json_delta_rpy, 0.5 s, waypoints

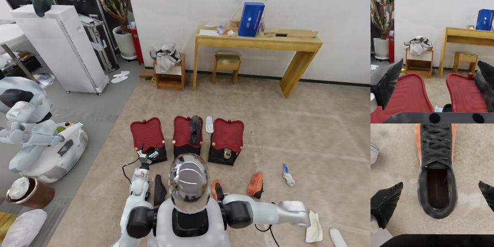R 192 -315 139, 46 0 -89, 0 -100 0, 93. L 500 235 597, 96 -18 19, -20 -98 7, 94. Camera -128 24 1557, 64 -4 -77, -7 -100 0

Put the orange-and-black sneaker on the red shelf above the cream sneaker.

{"right": {"position": {"x": 30.8, "y": 2.1, "z": -46.3}, "rotation": {"roll": 0.0, "pitch": -0.3, "yaw": 0.9}}}
